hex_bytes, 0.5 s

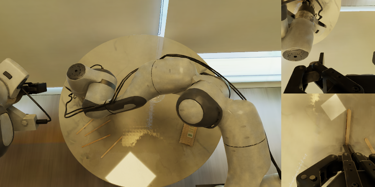R -221 1104 439, 0 100 0, 19 0 -98, 4. L -350 705 350, -2 85 52, -100 0 -5, 87. Camera 1117, 0 91 42, 100 0 0

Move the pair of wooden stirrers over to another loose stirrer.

7C387A6B27FD803657FEF800800800800800800000
